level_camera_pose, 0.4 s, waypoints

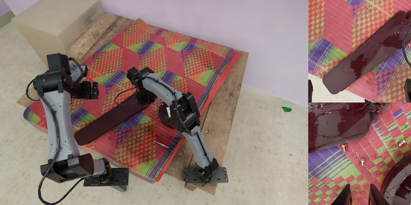R -56 816 503, 3 100 7, 94 -5 35, 21. L -302 598 427, -1 88 48, 100 1 0, 98. Camera 923, -2 85 53, 100 2 0
R486704376503600507594495535021 L425649357499588548600501500098

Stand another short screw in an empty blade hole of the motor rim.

R487716376506599489592499539022 L425649357499587548600501500098
